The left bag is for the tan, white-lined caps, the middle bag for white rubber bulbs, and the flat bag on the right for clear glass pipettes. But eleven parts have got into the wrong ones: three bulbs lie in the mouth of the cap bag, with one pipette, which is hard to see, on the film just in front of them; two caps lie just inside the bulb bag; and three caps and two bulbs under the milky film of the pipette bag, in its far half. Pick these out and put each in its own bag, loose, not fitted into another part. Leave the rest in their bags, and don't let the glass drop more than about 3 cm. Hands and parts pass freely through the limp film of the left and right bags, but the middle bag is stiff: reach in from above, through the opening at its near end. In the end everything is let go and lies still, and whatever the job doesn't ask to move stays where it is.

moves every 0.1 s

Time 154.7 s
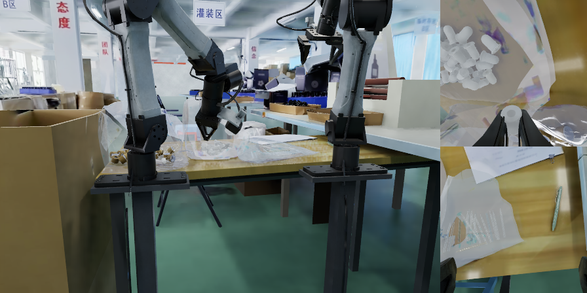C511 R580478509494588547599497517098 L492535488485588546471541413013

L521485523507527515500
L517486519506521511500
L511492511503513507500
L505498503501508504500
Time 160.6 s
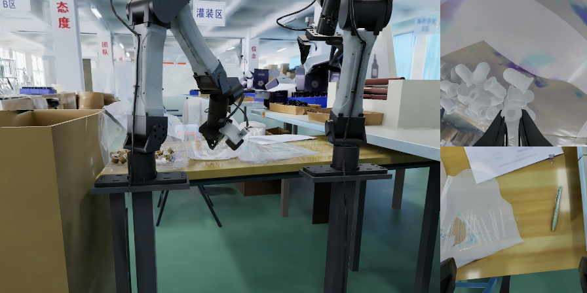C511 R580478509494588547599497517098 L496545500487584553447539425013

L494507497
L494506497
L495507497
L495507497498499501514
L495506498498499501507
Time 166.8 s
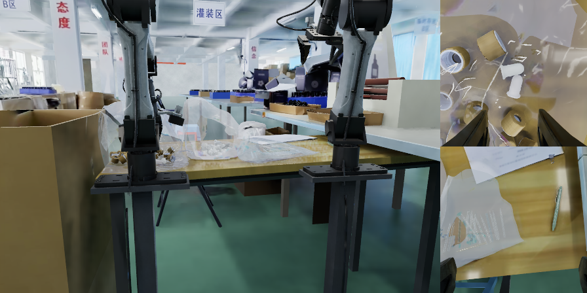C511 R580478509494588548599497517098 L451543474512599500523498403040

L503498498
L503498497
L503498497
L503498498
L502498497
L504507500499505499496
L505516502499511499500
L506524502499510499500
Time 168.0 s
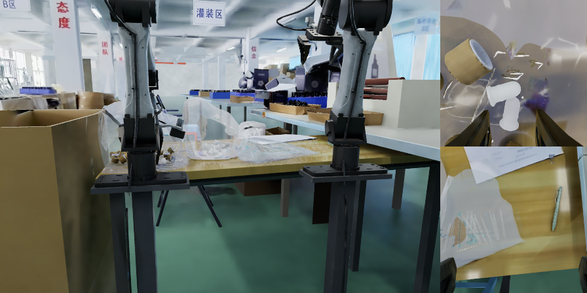C511 R580478509494588548599497517098 L452552473513599497516495401037

L503504506503502500500
L503503505
L503503505
L503503505
L503503505
L503503505
L503503505
L503503505
L503503505
L503503505502502500471
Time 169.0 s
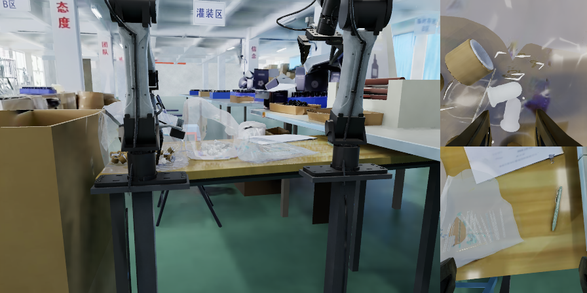C511 R580478509494588548599497517098 L452553474513599498516496401030

L503503505502502500471
L504503501501502499485
L504502499
L504502499
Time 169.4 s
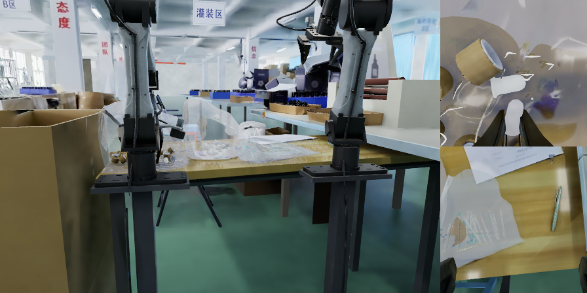C511 R580478509494588548599497517098 L452553475513599499515497401013

L504502499
L504503499499501499504
L504503499
L504502499
L504502499
L504502499
L504502499
L504502499
L504502499
L505481503504504500507
L505461507509507500500
L515446508515512502500
L523440509519515504500
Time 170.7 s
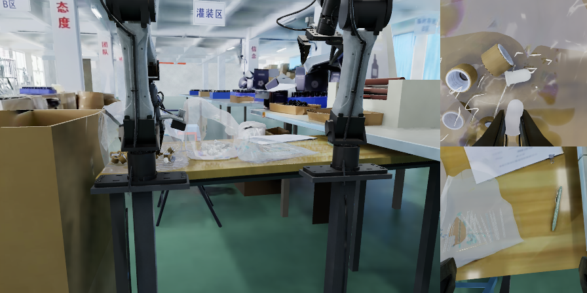C511 R580478509494588548599497517098 L454543478511599510508509401013

L547460507521520506500
L563481505521522508500
L571494514522522511500
L569496526525518513500
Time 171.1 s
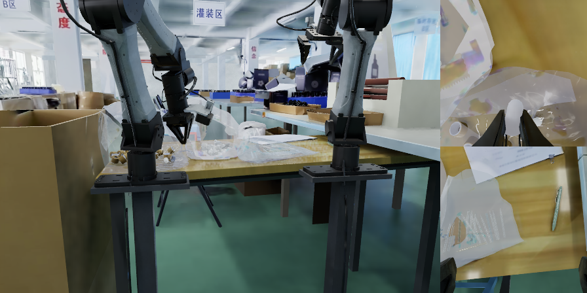C511 R580478509494588548599497517098 L477537477511596524473526407013

L559486547531513512500
L552479560534510511500
L538481564531506508500
L531485563528504505500
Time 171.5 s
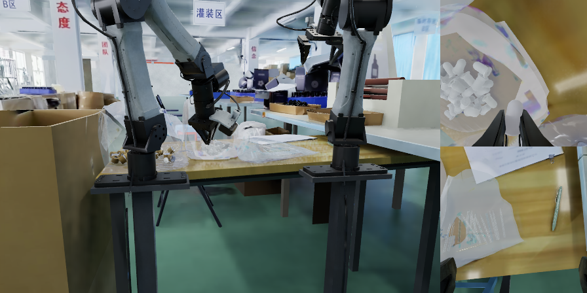C511 R580478509494588548599497517098 L493538487505590543454540421013

L520498554521502502500
L514508546515501500500
L510507538511499499500
L507506533509499498500
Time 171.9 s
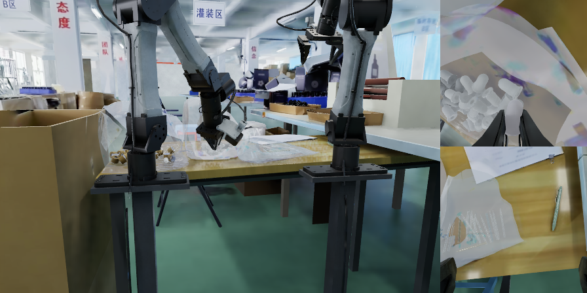C511 R580478509494588548599497517098 L498545496505587549450545426013

L502501522508498499500
L499499514507498500500
L499495509506498500514
L498496507504498500507
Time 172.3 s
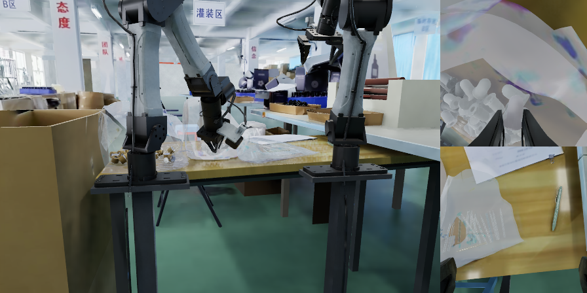C511 R580478509494588548599497517098 L498547498505586551450546427020

L498495508504498500500
L498494508504498500500
L498494508504498500500
L498494508504498500500
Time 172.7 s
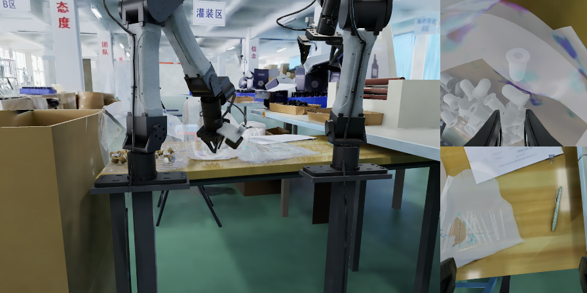C511 R580478509494588548599497517098 L498547498505586551450546427021

L498494508504498500500
L498494508504498500500
L498494508504497500500
L498494508504497500500
L498495507504498500500
L498495506503498500500
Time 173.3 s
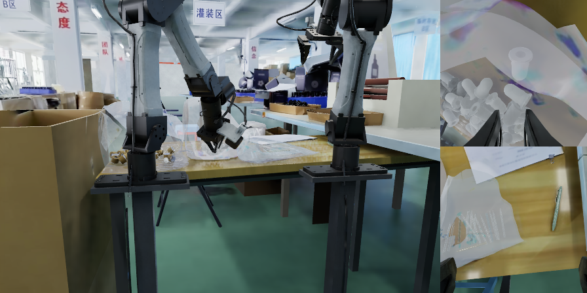C511 R580478509494588548599497517098 L498546498505585552450547428021

L498495506503498500500
L498496505503498500500
L498496505503498500500
L498496505503498500500
L498496505503498500500
L498496505503498500500
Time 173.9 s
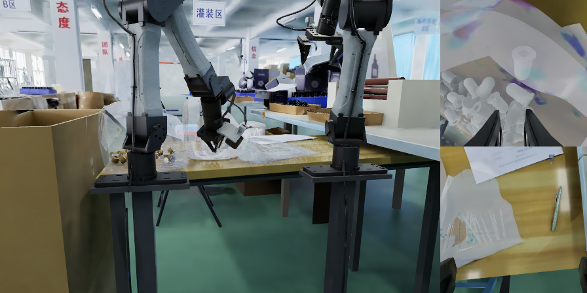C511 R580478509494588548599497517098 L498546499505585553450548428021

L498497504502498500500
L498497504
L498497503
L498497503
L498497503
L498497503
L498497503
L499497503
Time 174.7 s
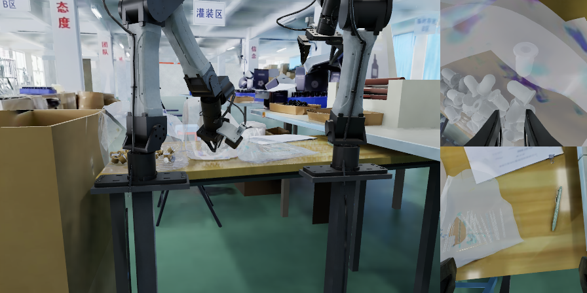C511 R580478509494588548599497517098 L497546499505585553450548428021

L500497502
L501497502
L501497502
L501498502
L501498502
L501498502
L499483492
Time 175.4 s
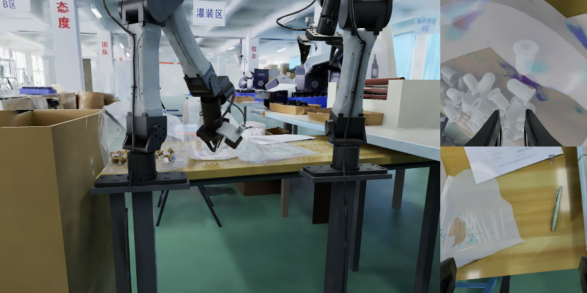C511 R580478509494588548599497517098 L497546499504585553450548428021

L496468482502499500500
L486462465496493493530
L476465451489486486530
L461485440478478480518
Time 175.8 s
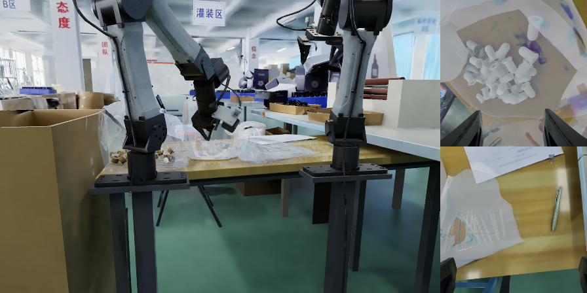C511 R580478509494588548599497517098 L492532493508583556461554425049

L450504434470472477500
L443509444466469475500
L446504454466469473500
L450505465466470474500
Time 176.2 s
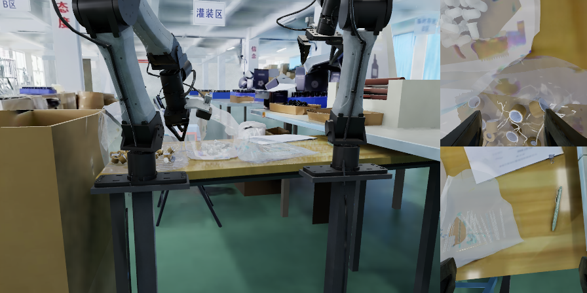C511 R580478509494588548599497517098 L468532481509593536506535407050

L456504472466473475500
L469509479470479478500
L480514482475484481500
L496519482484493486500
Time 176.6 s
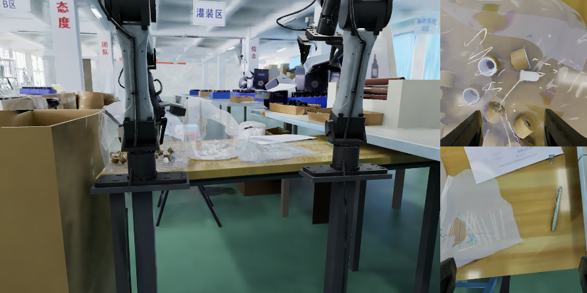C511 R580478509494588548599497517098 L452538477518597513539505408050

L505521485491498489500
L509514489496502493500
L509509492497503495500
L508502497499503496500
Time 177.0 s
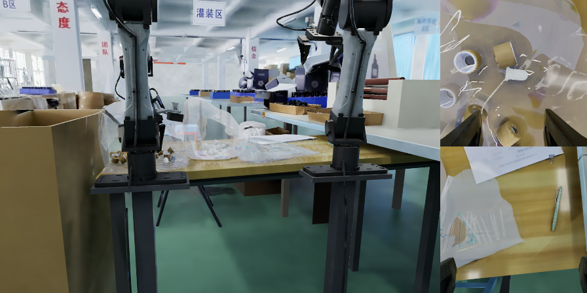C511 R580478509494588548599497517098 L452542475522597509540499409050

L508500498499502496500
L508500497499502496500
L508500496498502496500
L508500496498502495500
L508500496498502495500
L508500496498502495500
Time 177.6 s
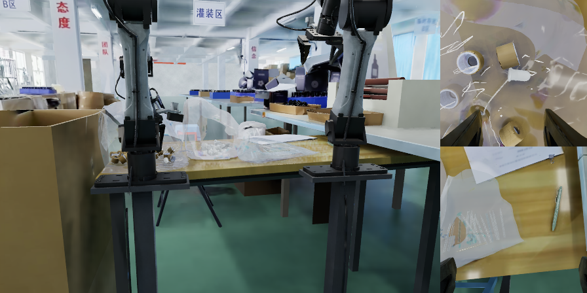C511 R580478509494588548599497517098 L452542475522597509540500408050

L508500496498502496500
L508500496498502496500
L507499496498502496500
L507499496498502496500
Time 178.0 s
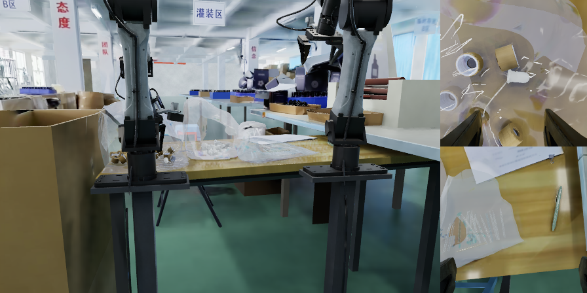C511 R580478509494588548599497517098 L452543475523597509540499408050

L507499496498502497500
L506499496498501497500
L506499496498501497500
L506499496498501497500
L506499496498501497500
L506499496498501497500
L505499496498501497500
